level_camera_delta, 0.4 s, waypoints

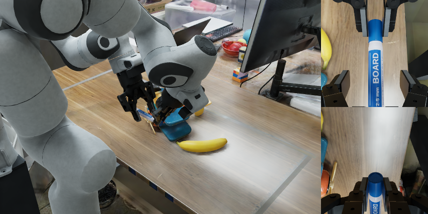R -1 613 894, -34 88 32, -68 0 -73, 16. L -52 624 943, 36 87 -34, -68 0 -73, 57. Camera 800, 0 54 84, 100 0 0

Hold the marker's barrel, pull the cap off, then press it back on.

R500500500500500500484 L499500498500500500479
